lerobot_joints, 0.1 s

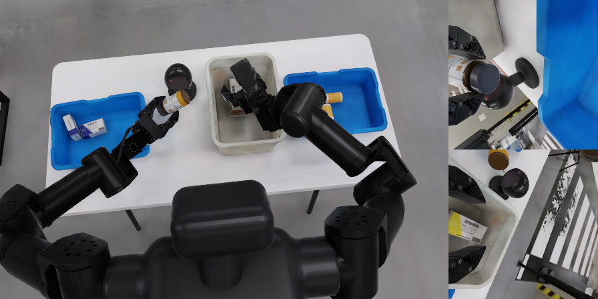R joints -38 -36 41 -112 -68 58 -39, 564 -92 242, 75 23 -63, 41 -90 16, 69. L joints -41 51 -74 -94 -153 -9 -11, 562 128 133, 77 -47 -43, 64 58 51, 52. Camera -43 -14 1296, 35 -2 -94, -10 -100 -2
{"right_j1.pos": -38.1, "right_j2.pos": -36.0, "right_j3.pos": 41.2, "right_j4.pos": -112.3, "right_j5.pos": -68.0, "right_j6.pos": 58.0, "right_j7.pos": -38.8, "right_grip.pos": 66, "left_j1.pos": -41.1, "left_j2.pos": 50.9, "left_j3.pos": -74.2, "left_j4.pos": -94.3, "left_j5.pos": -153.2, "left_j6.pos": -9.3, "left_j7.pos": -11.1, "left_grip.pos": 50}

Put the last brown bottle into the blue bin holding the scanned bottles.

{"right_j1.pos": -41.6, "right_j2.pos": -43.1, "right_j3.pos": 47.5, "right_j4.pos": -118.0, "right_j5.pos": -59.3, "right_j6.pos": 56.4, "right_j7.pos": -25.1, "right_grip.pos": 66, "left_j1.pos": -41.1, "left_j2.pos": 49.6, "left_j3.pos": -75.6, "left_j4.pos": -91.5, "left_j5.pos": -157.1, "left_j6.pos": -5.8, "left_j7.pos": -10.8, "left_grip.pos": 11}
